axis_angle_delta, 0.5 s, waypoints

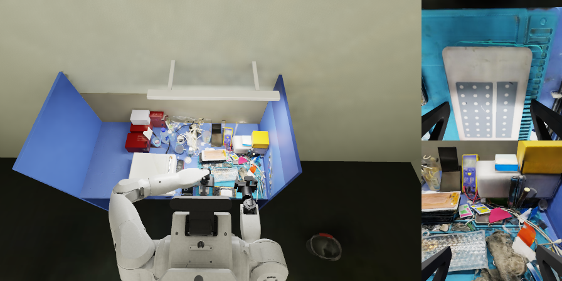R 443 -234 151, 92 1 -38, 1 -100 -1, 89. L 433 19 14, 0 5 -100, 1 100 5, 84. Camera 18 -21 1404, 48 0 -88, 2 -100 1

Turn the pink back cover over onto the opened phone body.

left position: -0.1 -0.2 -0.2; rotation: -0.90 0.03 -0.43 0.3; gripper: 6.3
